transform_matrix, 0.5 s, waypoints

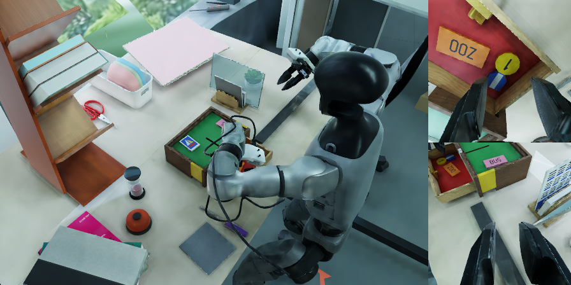R 272 -233 148, 40 71 -58, 87 -50 -1, 24. L 237 95 64, -1 1 -100, -60 80 1, 43. Camera -129 679 1012, 38 -52 -76, -81 -59 0
right matrix: 0.294 0.868 0.400 0.272 0.496 -0.497 0.712 -0.233 0.817 -0.011 -0.577 0.148; gripper: 0.024
left matrix: -0.803 -0.595 -0.008 0.237 -0.595 0.803 0.005 0.095 0.003 0.009 -1.000 0.064; gripper: 0.043

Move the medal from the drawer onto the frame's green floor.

right matrix: 0.295 0.868 0.400 0.272 0.496 -0.497 0.712 -0.233 0.817 -0.012 -0.577 0.148
left matrix: -0.792 -0.610 -0.008 0.236 -0.610 0.792 0.004 0.093 0.004 0.008 -1.000 0.035
